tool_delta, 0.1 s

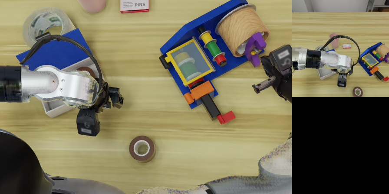R 120 795 322, -39 52 76, -89 0 -45, 0. L -202 806 258, 4 98 18, 98 -1 -18, 58. Camera 877, -14 94 31, 99 14 0

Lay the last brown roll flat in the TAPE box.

R500500500 L480529496503487500499
